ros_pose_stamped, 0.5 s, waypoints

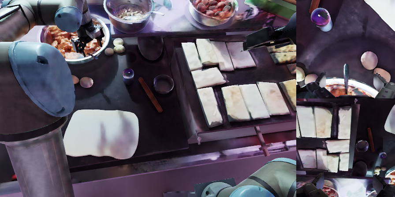R 376 -362 713, 45 1 -89, -2 100 0, 88. L 708 115 356, -7 -5 -100, -60 80 0, 88. Camera 89 2 1056, 43 -14 -89, -15 -99 8
right_pose: {position: {x: 0.3755, y: -0.3616, z: 0.7126}, orientation: {x: -0.012, y: 0.972, z: 0.003, w: 0.234}}
right_gripper: {position: 0.0876}
left_pose: {position: {x: 0.7075, y: 0.1149, z: 0.3564}, orientation: {x: 0.316, y: -0.948, z: 0.013, w: 0.042}}
left_gripper: {position: 0.0876}

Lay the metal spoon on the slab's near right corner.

left_pose: {position: {x: 0.7101, y: 0.1132, z: 0.3378}, orientation: {x: 0.316, y: -0.948, z: 0.013, w: 0.042}}
left_gripper: {position: 0.0462}
